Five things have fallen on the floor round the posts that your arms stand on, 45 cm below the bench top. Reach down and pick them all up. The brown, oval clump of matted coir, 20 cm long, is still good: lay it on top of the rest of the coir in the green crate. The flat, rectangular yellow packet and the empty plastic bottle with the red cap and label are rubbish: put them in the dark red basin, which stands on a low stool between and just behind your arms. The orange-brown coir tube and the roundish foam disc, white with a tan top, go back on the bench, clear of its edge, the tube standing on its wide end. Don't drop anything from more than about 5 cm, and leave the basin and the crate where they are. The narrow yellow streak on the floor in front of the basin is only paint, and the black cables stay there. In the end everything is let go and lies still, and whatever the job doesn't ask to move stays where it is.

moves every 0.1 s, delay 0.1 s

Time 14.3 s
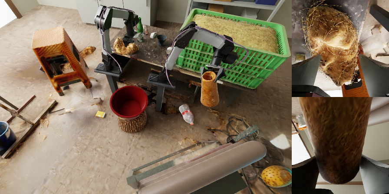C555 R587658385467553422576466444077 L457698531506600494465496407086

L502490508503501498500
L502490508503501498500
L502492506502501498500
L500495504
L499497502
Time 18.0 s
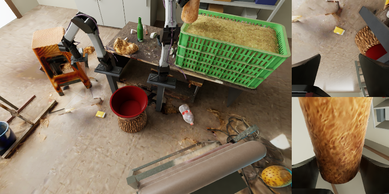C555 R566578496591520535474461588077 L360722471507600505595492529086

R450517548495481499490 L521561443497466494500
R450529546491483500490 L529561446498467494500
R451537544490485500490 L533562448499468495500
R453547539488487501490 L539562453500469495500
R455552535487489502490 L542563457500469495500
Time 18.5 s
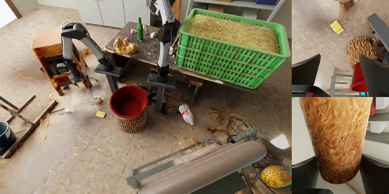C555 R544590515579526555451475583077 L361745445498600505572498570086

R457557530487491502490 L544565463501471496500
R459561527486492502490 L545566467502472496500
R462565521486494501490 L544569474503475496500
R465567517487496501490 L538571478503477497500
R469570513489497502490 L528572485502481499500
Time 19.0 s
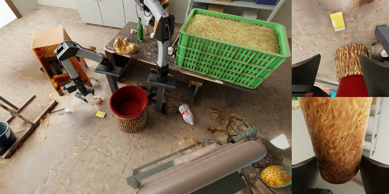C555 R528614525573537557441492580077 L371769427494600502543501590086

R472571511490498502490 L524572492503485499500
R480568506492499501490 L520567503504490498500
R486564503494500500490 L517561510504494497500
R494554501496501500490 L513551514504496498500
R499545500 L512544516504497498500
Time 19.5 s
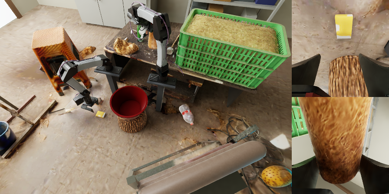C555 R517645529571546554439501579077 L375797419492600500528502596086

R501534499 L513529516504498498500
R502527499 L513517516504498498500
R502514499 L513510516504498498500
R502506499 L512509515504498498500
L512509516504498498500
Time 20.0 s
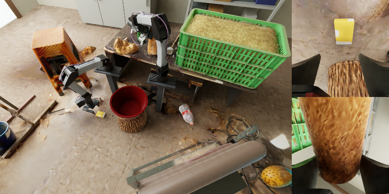C555 R517655528571546553439502579077 L375802419492600500528502596086

L513509517504498498500
L512507515504499498500
L509504512503499498500
L506501507
L504500505
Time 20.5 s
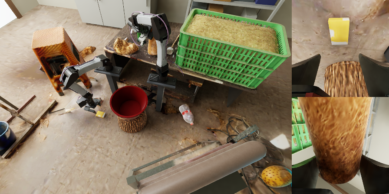C555 R517656528571546553439502579077 L378804422494600502527499596086

L502500503
hold
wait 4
R501502500
R500505500
R500506500
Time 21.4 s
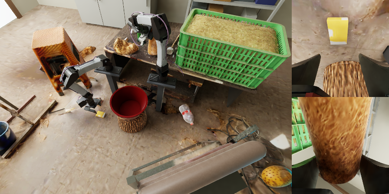C555 R517656528571546553439502579077 L378804423494600503526499597086

R500507500
R500508500
R500508500
R500508500
R500509500
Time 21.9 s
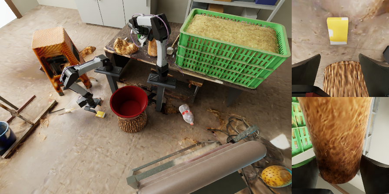C555 R518659528571545554439502579077 L378804423494600503526499597086

R500510500
R500513500
R500500500500500500490
R500500500500500500490
hold
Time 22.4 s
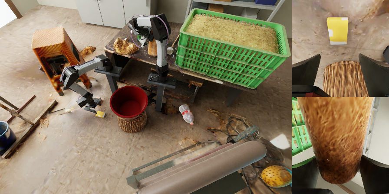C555 R518659528572542555439501579077 L378804423494600503526499597086

hold
R500501500500500501514
R500501500500500501511
R500501500499500501509
R499502500
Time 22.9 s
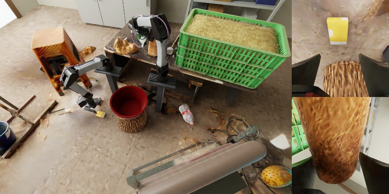C555 R518658529573541555439501579086 L378804423494600503526499597086

R499502500
R499502500
R499502500
R499502500
R494496497499499501500
R490489493
R480478488501495502500
R472471485504493504500
R460468477504487508500
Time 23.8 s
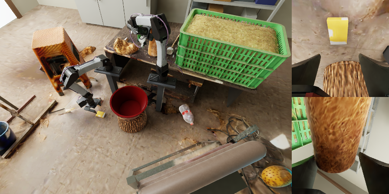C555 R514654525571542556436507576086 L378804423494600503526499597086

R452465470505484513500
R453477472503490524500
R458492479501499532500
R466511488497509537500
R468525494494514537500
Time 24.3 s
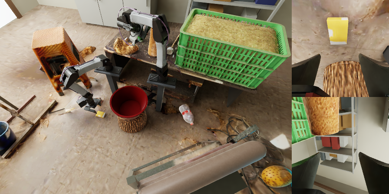C555 R496644516550556566427486567086 L378804423494600503526499597086

R469535498491517536500
R470537498489519535500
R470536500489520535500
R472535502488522535500
R473535504488523534500
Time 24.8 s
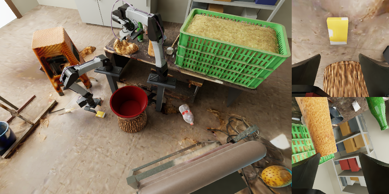C555 R484655517534581549453469583086 L378804423494600503526499597086

R470535505488523535500
R469534506487523534500
R468533506486523534500
R466532508485524533500
R464531508484524533500
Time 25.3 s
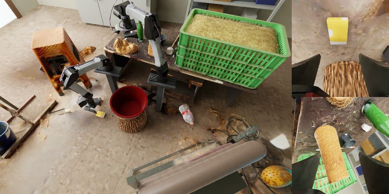C555 R475667521509595531492469595086 L378804423494600503526499597086

R463529508484523532500
R464526507484522531500
R467522507485520528500
R469518506485518526500
R473515505487515522500
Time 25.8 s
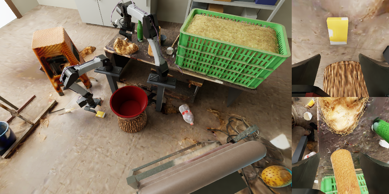C555 R465676526483597518526486596086 L378804423494600503526499597086

R476512504488513519500
R483507502491509513500
R488504501493506509500
R491502501496504506500
R493501502497502505500
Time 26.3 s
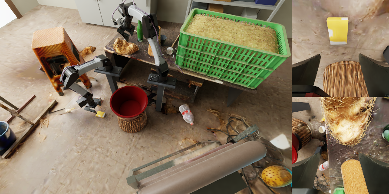C555 R460679527472595513537498593086 L378804423494600503526499597086

R495502502498502504500
R495502503498502503500
R497502502498501502500
R498502501
hold
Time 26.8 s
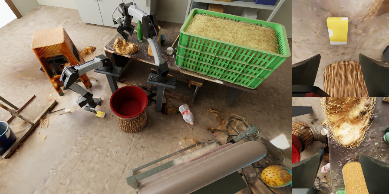C555 R459679528469594512538501592086 L378804423494600503526499597086

hold
hold
hold
hold
hold
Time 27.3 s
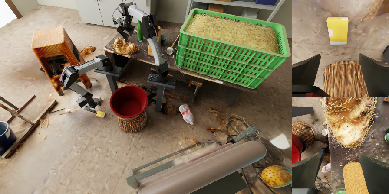C555 R458679528469594511538502592086 L378804423494600503526499597086

R499504501499501496500 L502512497
R497508502498501493500 L503524494
R494514503497502489500 L503538494
R494517504497502487500 L500544492
R492521504498502487500 L497542492
R490523504500501488500 L496539493
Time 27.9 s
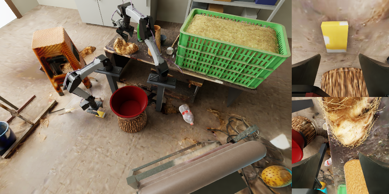C555 R458684529480598504541505591086 L380819423495600504526497596086

R491530504501501490500 L496531492
R492536504501501492500 L495526492
R495539503502500494500 L495514492
R498543499500500494500 L495506493
R501539494499499494500 L495501493
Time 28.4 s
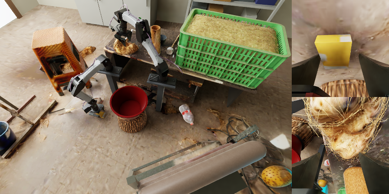C555 R454699532486599503543503590086 L380828423495600504526497596086

R499528495500499496500 L495500492
R500516494501499496500 L495500493
R500507494501499497500 L495500493
R500503494501499497500 L496500494499499501460
R500501495501499497500 L498500496499499501460
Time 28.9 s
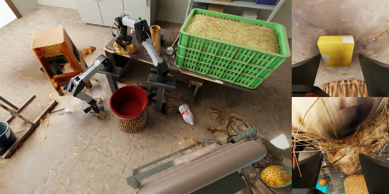C555 R454706532487599503543503590086 L379829422494600503526499596069

R500501495501499497500 L499500498500500500471
R500500495502498497500 L500500500500500500485
R500501495501499498500 L499500500500500500485
R500498497 L500500500500500500485
R500494500
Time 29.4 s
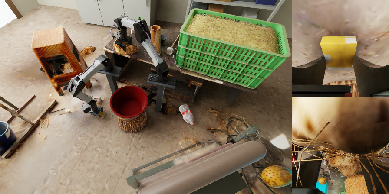C555 R454708530490600502542502591086 L379829422494600503526499597055

R500493502
R500493501502500501468
R499493501502500501468
R499493501501500501481
R499495501501500501488
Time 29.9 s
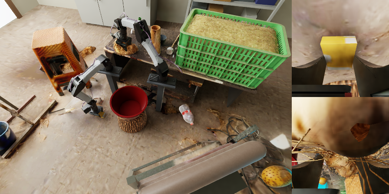C555 R454708530490599503542501591068 L379829422494600503526499597055

R499496501501500501488
R499496501501500501488
R499497500
hold
hold
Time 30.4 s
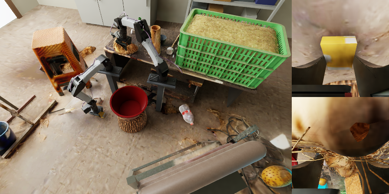C555 R454706530489599504542501591068 L379829422494600503526499597055

R500502500
R500502499
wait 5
R500491500500500501490 L500490500
R500481500501500503490 L500480500
R499470501502500505490 L499470499
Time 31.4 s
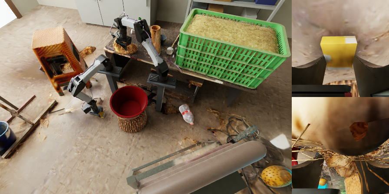C555 R454706530490599504542501591068 L381828424496600505526497597055

R498460503504500507490 L492462491498500502490
R497466505504500507490 L485470484496500504490
R496476506503499506490 L483480482495500504490
R497488504501499504490 L487489486496500503490
R498494503 L491492491498500502490
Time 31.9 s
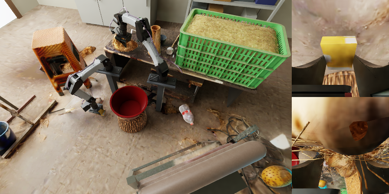C555 R454697530486599507542499591068 L381820424496600505526497597055

R498495503 L491492491498500502490
R498495503 L492492491498500502490
R497496503 L492493492498500502490
R499499502 L493495493
L496498496
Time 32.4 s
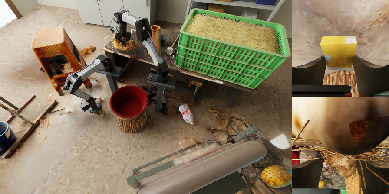C555 R453695530484598507542500591068 L380819422495600503526498597055

R501503501
R502503501
R502503501
R502503501
R502503501
R501503500
R501503500
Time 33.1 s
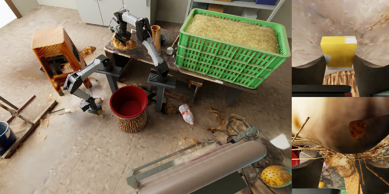C555 R453695530483598507541500591067 L379818421494600503526499597055

R500503500
R500503500
R500503500
R500503500
R500503500
R500503500
R500503500
R500502500
R500502500
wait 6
R502488500503500499490 L501488501
R504476500507499498490 L501475501
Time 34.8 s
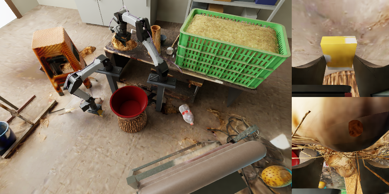C555 R453695530484599506541501591067 L379818422494600503526498597055

R507458501513498497490 L496457503500503499490
R511441501518498497490 L489446503499506500490
R514420502523497497490 L484438511499511498490
R514407500526496498490 L481434522499516496490
R517406500527496498490 L483435534500521493490
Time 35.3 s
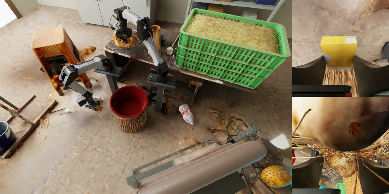C555 R458681530490598520539486591067 L377795427497600505535497594055

R521412498527496497490 L484437537499522493490
R528418497525498496490 L484439538498523493490
R533421495524498495490 L484440540498524494490
R539423495523500494490 L483441541498525495490
R543425494523500494490 L485442543498524495490
